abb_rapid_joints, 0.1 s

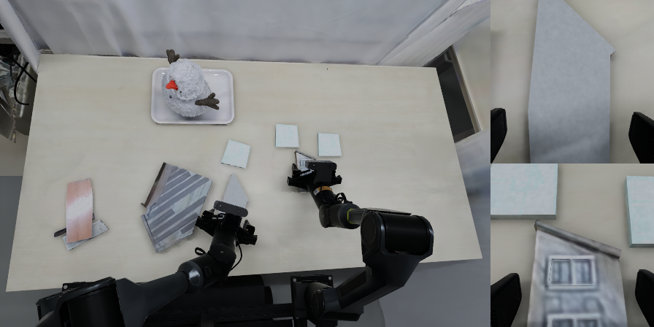R joints -5 116 -27 -7 -42 0, 371 -317 20, 73 2 -69, 3 -100 1, 83. L joints -74 116 -62 50 32 -96, 208 -61 50, 47 -15 -87, -32 -95 0, 93. Camera 154 -1 871, 25 -13 -96, -1 -99 13
T_ROB_R: MoveAbsJ [-5.1,115.8,-27.0,-6.8,-41.5,-0.2], vmax, fine, tool0;
T_ROB_R: g_MoveTo 83.1;
T_ROB_L: MoveAbsJ [-74.2,116.4,-61.8,50.0,31.7,-95.8], vmax, fine, tool0;
T_ROB_L: g_MoveTo 92.9;

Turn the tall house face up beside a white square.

T_ROB_R: MoveAbsJ [-4.4,104.2,-25.2,-6.3,-31.7,-1.0], vmax, fine, tool0;
T_ROB_R: g_MoveTo 83.5;
T_ROB_L: MoveAbsJ [-73.2,120.3,-62.3,55.1,29.0,-101.2], vmax, fine, tool0;
T_ROB_L: g_MoveTo 94.4;
